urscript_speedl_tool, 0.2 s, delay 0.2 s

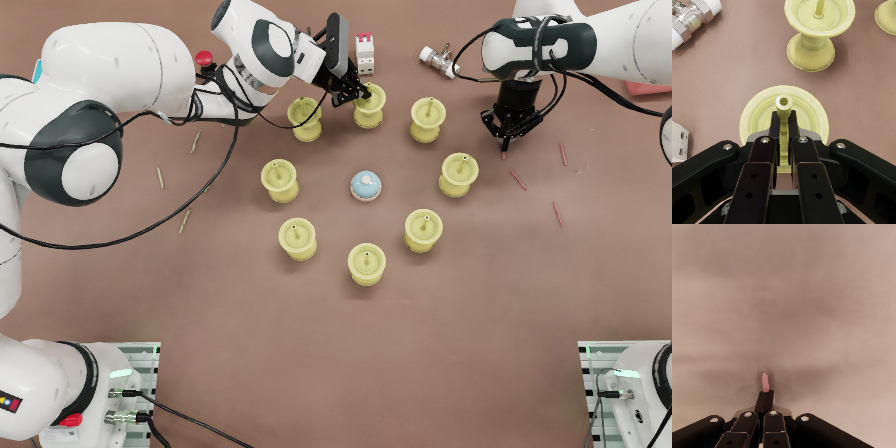R 330 1037 532, -1 91 -42, 100 1 -2, 3. L 23 957 622, 71 71 -1, -1 0 -100, 8. Camera 1051, -4 95 32, 100 4 0

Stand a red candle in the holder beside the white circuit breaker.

speedl(in_tool([-0.092, -0.041, -0.114, 0.08, 0.11, -0.17]), a=5) # right
rq_move(255) # right
speedl(in_tool([0.000, 0.000, 0.000, 0.00, 0.00, 0.00]), a=5) # left
rq_move(255) # left
